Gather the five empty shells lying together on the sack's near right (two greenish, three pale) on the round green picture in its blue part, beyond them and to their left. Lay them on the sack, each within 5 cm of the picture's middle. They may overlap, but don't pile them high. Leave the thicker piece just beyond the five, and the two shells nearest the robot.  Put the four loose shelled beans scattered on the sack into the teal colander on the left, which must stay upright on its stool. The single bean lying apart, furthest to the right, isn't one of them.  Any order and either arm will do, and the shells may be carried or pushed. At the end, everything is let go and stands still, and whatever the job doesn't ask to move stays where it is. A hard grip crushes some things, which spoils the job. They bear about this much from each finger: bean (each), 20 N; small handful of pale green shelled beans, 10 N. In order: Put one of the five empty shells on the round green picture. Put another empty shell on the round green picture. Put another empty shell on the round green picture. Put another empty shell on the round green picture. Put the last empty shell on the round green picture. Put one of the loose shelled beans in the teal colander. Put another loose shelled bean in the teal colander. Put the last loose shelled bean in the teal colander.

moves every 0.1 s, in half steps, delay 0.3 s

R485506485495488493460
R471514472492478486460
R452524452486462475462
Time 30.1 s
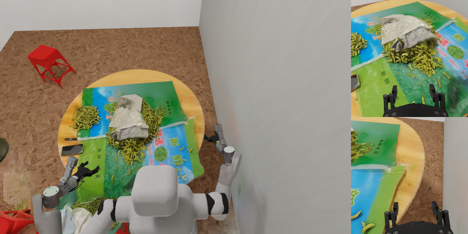C559 R561789393475556579595499531071e562785271 L379766331531559575593498464070e387729208

R437532437482450468481
R436532431480444464492
R436534431480444464500
R438532431482446464500
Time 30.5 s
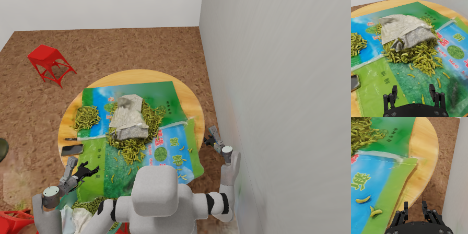C559 R553793386467564569587492549027e571782269 L379766331531559575593498464070e387729208

R435530433482444464500
R435528435482444464500e582418572
R436524439484444464500e566416592
R444524441485446463500
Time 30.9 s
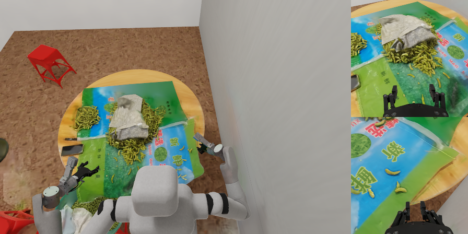C559 R539800371462581544558484580023e589771273 L379766331531559575593498464070e387729208

R439520444484446464500
R435518447486444467500
R434518451486444467500
R439526454492456468500
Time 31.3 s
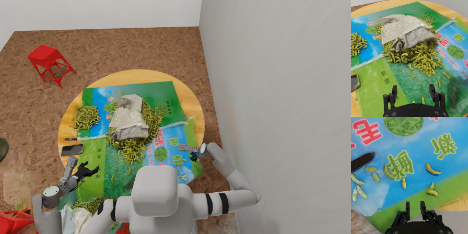C559 R526807356471594517518488598023e598757290 L379766331531559575593498464070e387729208

R440532460500466469500
R449528468504482480500
R463522481506494489500
R481514490505498495500e478500518
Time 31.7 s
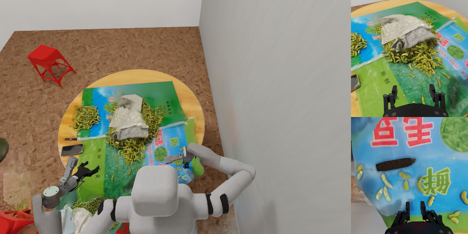C559 R513814343490600499484499599023e593748313 L379766331531559575593498464070e387729208

R493506495
hold
hold
hold
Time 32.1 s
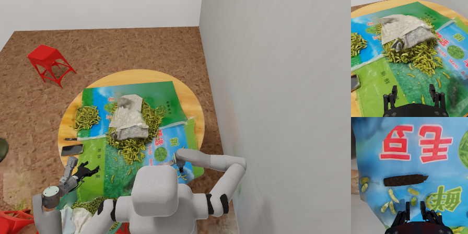C559 R507818339498600502478498598023e585747322 L379766331531559575593498464070e387729208

R502504498
R505508497
R507510495
R507508497e505484505
R502510498e502480509
R505508505
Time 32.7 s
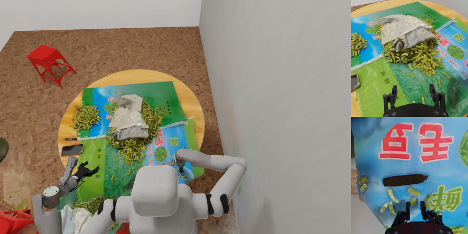C559 R508819339498600502478497598023e585747322 L379766331531559575593498464070e387729208

R504508503
R502508500
R500510500e499486508
R500510500e498484510
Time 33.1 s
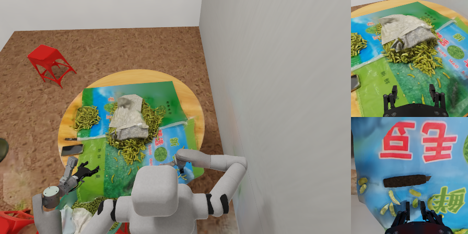C559 R508821339498600502478497597023e586745323 L379766331531559575593498464070e387729208

R503506507
R501506504
R502508500
R500500500
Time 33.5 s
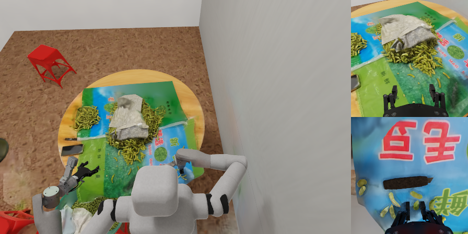C559 R508823338498600502478497597023e585744323 L379766331531559575593498464070e387729208

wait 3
R500504500500500500487
R500508500500500500487
R500508500500500500491
R500504498
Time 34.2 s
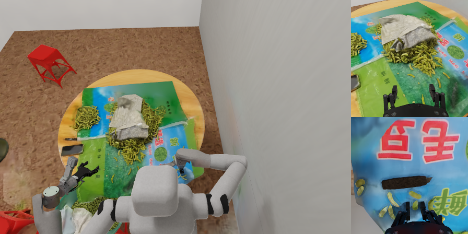C559 R508823339498600502478497597020e585744324 L379766331531559575593498464070e387729208

R500480498
R500458498
R499466506
R498490502e504492501
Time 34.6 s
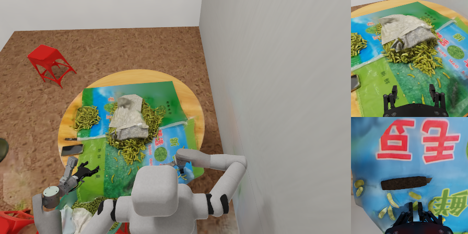C559 R508823339498600502478498597011e585744323 L379766331531559575593498464070e387729208

R499502494e503486507
Re502482509
Re502480509
Re502480509
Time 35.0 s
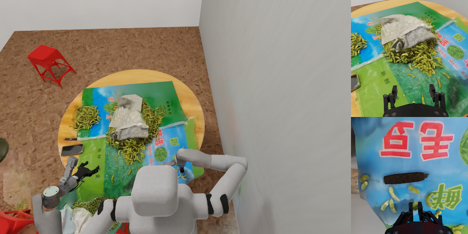C559 R509818339498600502478497597011e585746322 L379766331531559575593498464070e387729208

Re502480509
R475492514
R450484527
R410488554500480498500
R386494574501458496500
R374498584503446496500
R374500584501448496500
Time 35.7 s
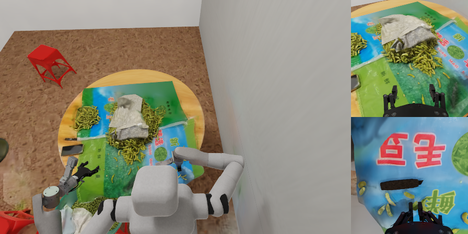C559 R502817342498600501475499597011e579746326 L379766331531559575593498464070e387729208

R398518564500462498500
R423532551502478498500
R459534525500490498500e441482511
R478526510e463476511
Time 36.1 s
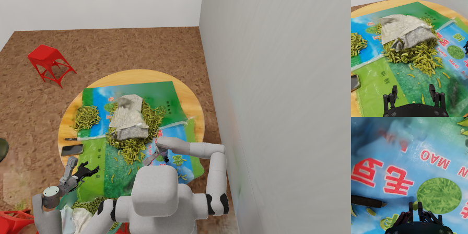C559 R478818357499600500444500583011e556741339 L379766331531559575593498464070e387729208

R497510514
R500502508
hold
hold
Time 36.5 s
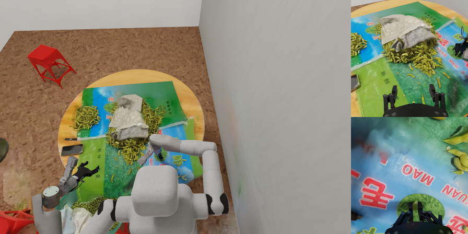C559 R470824362500600500438500578011e544739341 L379766331531559575593498464070e387729208

R502500502500500500510
R502500500500500500510
R502500500500500500508
hold
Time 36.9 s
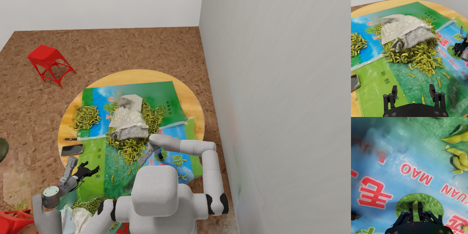C559 R470824362500600500438500578012e544738341 L379766331531559575593498464070e387729208

hold
hold
hold
R507474493
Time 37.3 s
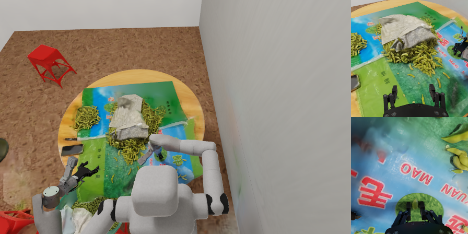C559 R470824362500600500438500578020e545738341 L379766331531559575593498464070e387729208

R513446484500502500500
R552454451504510503500
R587476417505516507500e612474489
R609494394503516507500e629482473
R615496396506516503500
R607502396505516505500
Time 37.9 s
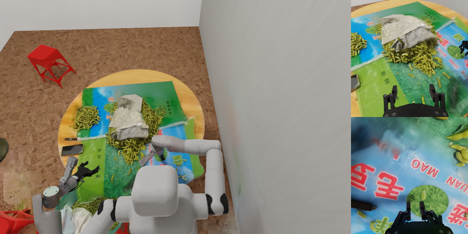C559 R476816355498600502442497581020e553735341 L379766331531559575593498464070e387729208

R601510395503514507500
R574516420499508504500
R549522446
R523514478
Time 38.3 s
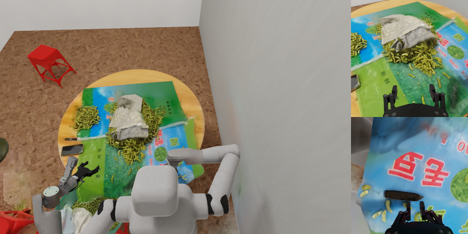C559 R497816335494600507452491587020e576734333 L379766331531559575593498464070e387729208

R510506490
hold
hold
hold
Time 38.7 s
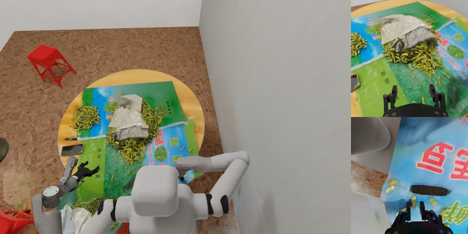C559 R506819326493600506454491588020e586737326 L379766331531559575593498464070e387729208

hold
R502504500
R504510503
R504512503
R504514503
R502514500
R502514500
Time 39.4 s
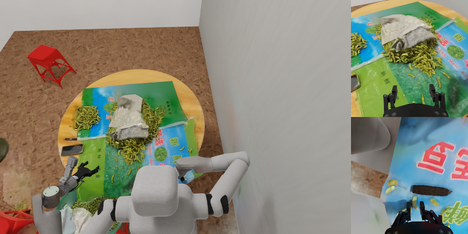C559 R506820326493600507454491588020e587737326 L379766331531559575593498464070e387729208

R500512500
R500510500
R500510500
R500510500
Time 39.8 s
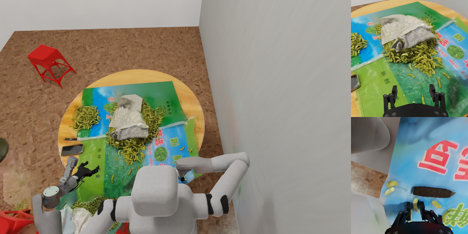C559 R506822326493600507454491588020e587738325 L379766331531559575593498464070e387729208

R500500500
hold
hold
hold
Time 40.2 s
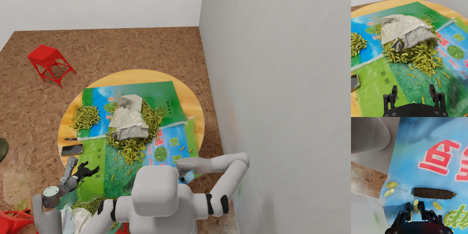C559 R506823326493600507454491588020e587739325 L379766331531559575593498464070e387729208

R500502500500500500488
R500506500500500500488
R500506500500500500492
hold
R500480500
R500458500
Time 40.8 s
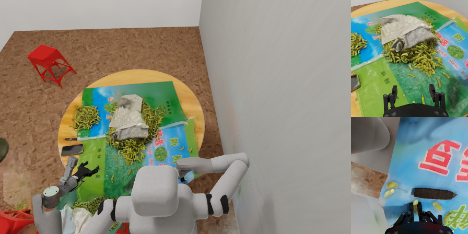C559 R506823326493600507454491588009e587739325 L379766331531559575593498464070e387729208

R499464504
R499484508
R500496502
hold
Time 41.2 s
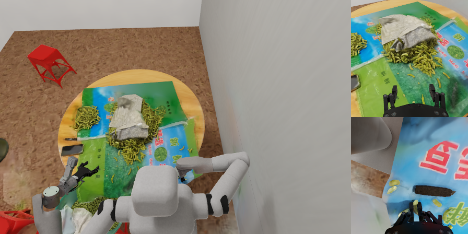C559 R506820326493600506454492588009e587737326 L379766331531559575593498464070e387729208

hold
R481490525
R462482548
R434486591500502498500
R415494616495504495500
R402500630495506493500
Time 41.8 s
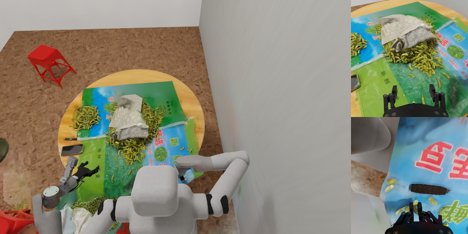C559 R504818328494600506454492588009e584736328 L379766331531559575593498464070e387729208

R402502630495506493500
R420518603497504495500
R436532582499504496500e404492523
R464534542e439492513
